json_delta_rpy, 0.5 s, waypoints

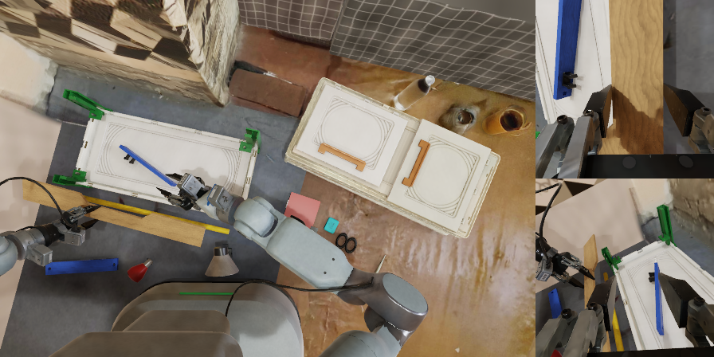R 365 104 312, 32 88 -36, 85 -43 -29, 44. L 275 392 137, 34 -36 -87, -84 30 -45, 50. Camera 303 -199 1137, 9 2 -100, 0 -100 -2

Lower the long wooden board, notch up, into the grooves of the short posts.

{"right": {"position": {"x": 27.3, "y": 23.5, "z": -33.8}, "rotation": {"roll": 6.5, "pitch": 14.2, "yaw": -4.2}}, "left": {"position": {"x": 41.4, "y": -30.3, "z": 39.3}, "rotation": {"roll": -0.6, "pitch": -16.7, "yaw": -4.7}, "grip": 0.07}}
